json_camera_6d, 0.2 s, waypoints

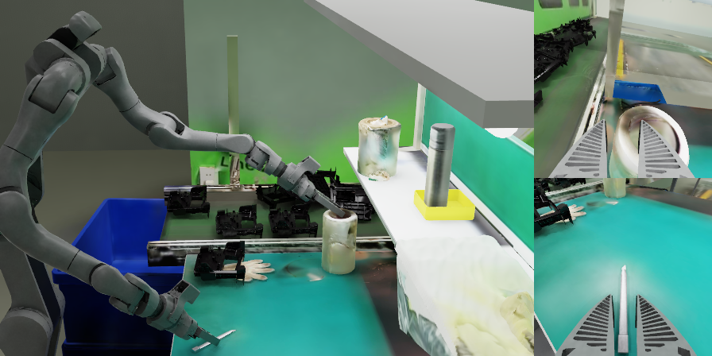R -157 444 1739, 51 50 70, 69 24 -68, 37. L 247 112 2153, 81 56 15, 4 20 -98, 55. Camera 1007, 0 -94 -34
{"right": {"position": [-0.157, 0.444, 1.739], "rotation": [0.512, -0.830, 0.221, 0.690, 0.244, -0.681], "gripper": 0.037}, "left": {"position": [0.247, 0.112, 2.153], "rotation": [0.582, -0.801, -0.141, 0.044, 0.205, -0.978], "gripper": 0.055}}

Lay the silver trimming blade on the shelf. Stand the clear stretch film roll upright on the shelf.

{"right": {"position": [-0.158, 0.445, 1.739], "rotation": [0.509, -0.834, 0.211, 0.689, 0.248, -0.681], "gripper": 0.038}, "left": {"position": [0.246, 0.112, 2.153], "rotation": [0.583, -0.800, -0.141, 0.044, 0.204, -0.978], "gripper": 0.056}}
